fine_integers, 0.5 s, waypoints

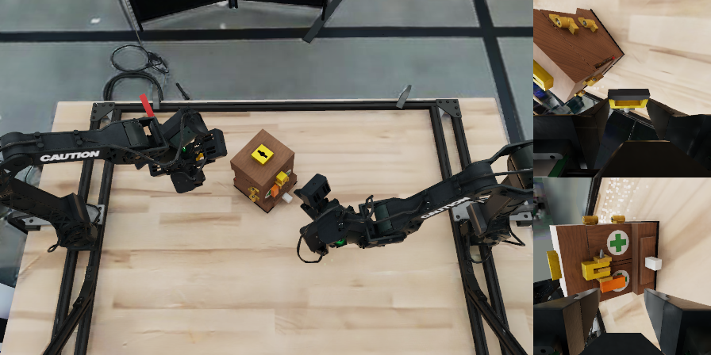R 59 -54 103, 60 63 -50, -35 -35 -87, 44. L 165 174 124, 37 -38 -85, -7 90 -43, 52. Camera -309 19 1022, 42 1 -91, -1 -100 -1
5934,-5366,10320,-19666,8012,-4449,4406,16485,17389,12395,-2147,27174,-5954,5182

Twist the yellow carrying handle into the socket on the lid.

5934,-5366,10326,-19683,8006,-4451,4392,15850,13932,16607,-9461,26503,-9674,1092
